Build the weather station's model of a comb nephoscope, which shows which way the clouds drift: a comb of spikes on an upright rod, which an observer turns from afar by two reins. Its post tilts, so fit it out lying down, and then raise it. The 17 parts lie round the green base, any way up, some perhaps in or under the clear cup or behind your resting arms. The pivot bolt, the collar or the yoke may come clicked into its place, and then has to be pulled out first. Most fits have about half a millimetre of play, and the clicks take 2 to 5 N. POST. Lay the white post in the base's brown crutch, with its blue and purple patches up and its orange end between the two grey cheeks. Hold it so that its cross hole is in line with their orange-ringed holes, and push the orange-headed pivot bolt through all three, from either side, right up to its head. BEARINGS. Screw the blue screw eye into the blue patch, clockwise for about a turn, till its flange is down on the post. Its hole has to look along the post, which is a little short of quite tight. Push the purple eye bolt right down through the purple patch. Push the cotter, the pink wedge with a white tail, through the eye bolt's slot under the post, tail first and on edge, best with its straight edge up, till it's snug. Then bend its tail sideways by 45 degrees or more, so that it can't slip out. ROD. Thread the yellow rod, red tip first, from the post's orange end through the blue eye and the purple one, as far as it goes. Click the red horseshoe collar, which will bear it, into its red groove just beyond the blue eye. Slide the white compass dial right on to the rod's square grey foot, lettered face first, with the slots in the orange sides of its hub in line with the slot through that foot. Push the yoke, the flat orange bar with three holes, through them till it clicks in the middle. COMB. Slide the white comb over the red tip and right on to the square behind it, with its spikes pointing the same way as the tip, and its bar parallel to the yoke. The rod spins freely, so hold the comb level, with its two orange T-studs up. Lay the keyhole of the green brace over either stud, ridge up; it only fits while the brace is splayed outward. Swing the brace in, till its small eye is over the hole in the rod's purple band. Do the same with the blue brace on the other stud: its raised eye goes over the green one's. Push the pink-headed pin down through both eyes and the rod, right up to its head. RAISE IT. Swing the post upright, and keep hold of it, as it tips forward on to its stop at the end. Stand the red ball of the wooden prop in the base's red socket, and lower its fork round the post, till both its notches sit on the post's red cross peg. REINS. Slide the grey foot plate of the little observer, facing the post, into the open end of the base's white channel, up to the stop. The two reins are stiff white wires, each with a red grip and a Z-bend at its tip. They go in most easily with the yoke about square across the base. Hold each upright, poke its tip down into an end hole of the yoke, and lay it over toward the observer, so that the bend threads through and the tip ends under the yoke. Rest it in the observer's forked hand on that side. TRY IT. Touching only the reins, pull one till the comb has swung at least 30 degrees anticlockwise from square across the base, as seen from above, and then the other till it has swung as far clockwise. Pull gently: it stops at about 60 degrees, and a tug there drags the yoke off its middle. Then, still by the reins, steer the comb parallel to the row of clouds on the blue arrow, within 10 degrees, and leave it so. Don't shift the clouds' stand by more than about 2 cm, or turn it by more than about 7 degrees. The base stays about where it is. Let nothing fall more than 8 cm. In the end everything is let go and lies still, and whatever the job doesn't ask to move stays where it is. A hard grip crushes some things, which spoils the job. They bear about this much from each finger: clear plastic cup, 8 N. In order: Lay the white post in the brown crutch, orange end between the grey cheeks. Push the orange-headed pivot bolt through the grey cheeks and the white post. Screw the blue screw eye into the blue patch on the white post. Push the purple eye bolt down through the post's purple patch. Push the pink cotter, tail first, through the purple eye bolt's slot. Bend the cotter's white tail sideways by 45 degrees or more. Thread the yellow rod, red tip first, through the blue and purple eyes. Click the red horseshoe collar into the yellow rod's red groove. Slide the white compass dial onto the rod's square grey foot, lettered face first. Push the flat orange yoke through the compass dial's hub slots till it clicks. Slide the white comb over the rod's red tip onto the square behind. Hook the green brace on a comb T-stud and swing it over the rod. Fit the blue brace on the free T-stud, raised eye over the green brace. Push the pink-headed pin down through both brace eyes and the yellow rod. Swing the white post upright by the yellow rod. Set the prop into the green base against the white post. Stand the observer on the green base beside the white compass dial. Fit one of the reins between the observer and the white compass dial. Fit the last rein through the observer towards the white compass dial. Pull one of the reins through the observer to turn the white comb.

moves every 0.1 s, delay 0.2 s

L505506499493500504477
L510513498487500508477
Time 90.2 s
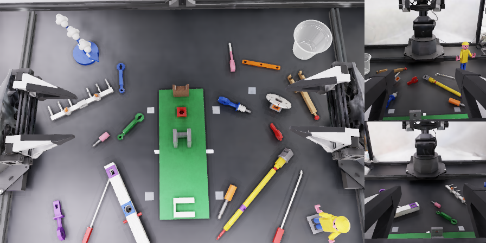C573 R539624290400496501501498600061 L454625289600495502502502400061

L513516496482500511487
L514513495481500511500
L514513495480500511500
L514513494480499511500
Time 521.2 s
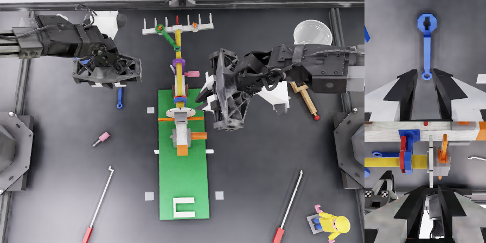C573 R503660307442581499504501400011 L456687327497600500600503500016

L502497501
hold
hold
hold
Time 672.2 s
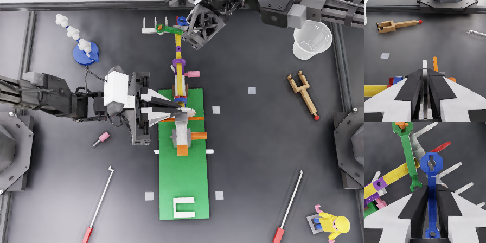C573 R504666356459587526546495589007 L495669306598518505505500400004

hold
R500502500
R500505499
R499507499500500499493
R499508498
R498505495500501499493
R498502492500503499493
R497501491500505500493
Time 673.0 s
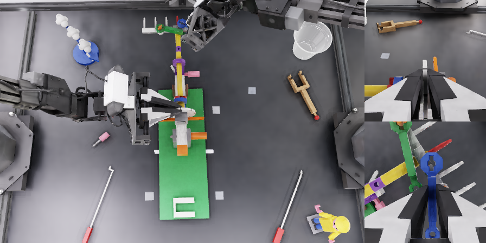C573 R504669356460588526547495588007 L495669306598518505505500400004

R497500490500505500493
R498499491501506500493
R498498492501506500493
R498497491501506500493
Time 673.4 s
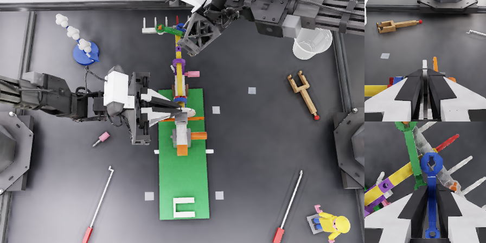C573 R503670353462588528553496585007 L495669306598518505505500400004

R497497491501505500493
R498497493501505500493
R498497493501505500493
R498497494501505499493
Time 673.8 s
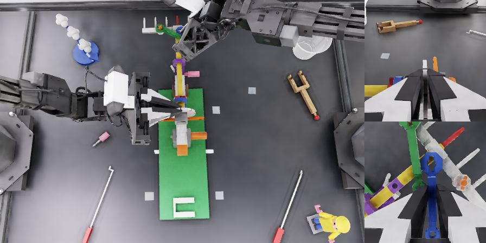C573 R502670350464588532560496580007 L495669306598518505505500400004

R497497494501504499493
R497498495501504500493
R495496497501503501493
R495495497501503501493
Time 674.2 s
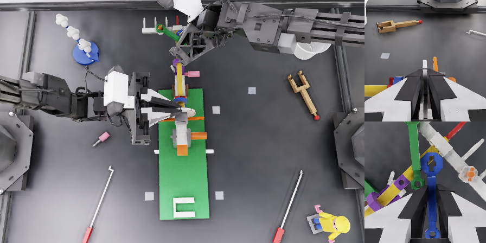C573 R502670348467588534566495575007 L495669306598518505505500400004

R496496498
R495495499
R496495500
R497495501
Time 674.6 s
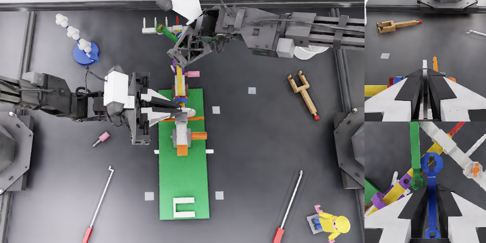C573 R501671347469588536569495573007 L495669306598518505505500400004

R497496501
R497495501
R497496500
R498497500
R499498500
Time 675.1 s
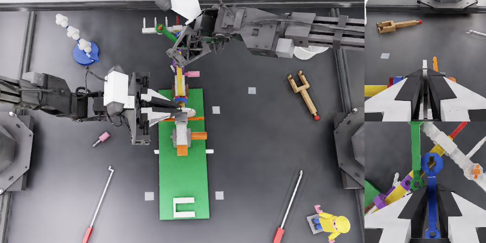C573 R501670347468588536568495573007 L495669306598518505505500400004

hold
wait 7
R499500499499502499493
hold
R499501497499502499493
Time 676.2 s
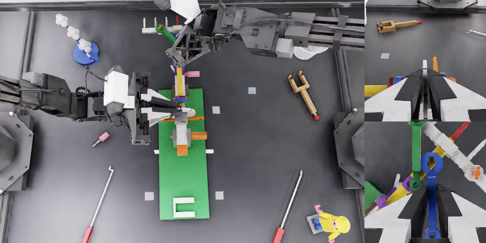C573 R500669347468588536569495573007 L495669306598518505505500400004

R498501497500503499493
R498500497
R498501496
R498500498
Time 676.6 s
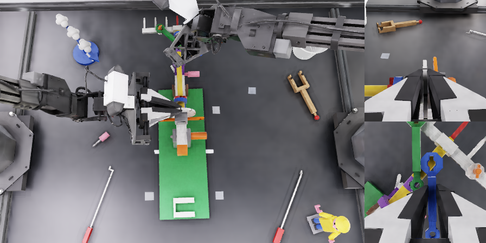C573 R500669346470588537571495571007 L495669306598518505505500400004

hold
hold
hold
hold
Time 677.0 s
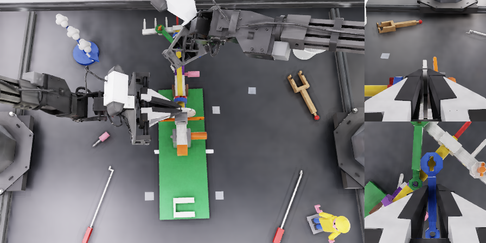C573 R499669346470588537571494570007 L495669306598518505505500400004

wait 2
R503497503500501497493
R506493505500500495493
R512492510500502496493
R515493512500504498493
R514493513500505499493
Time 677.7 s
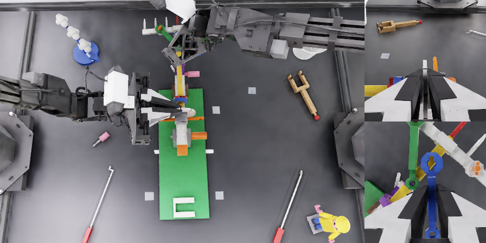C573 R500668346474589537571492570007 L495669306598518505505500400004

R514492513501505500493
R514491512501505501493
R513491510501505501493
R514493509500505501493
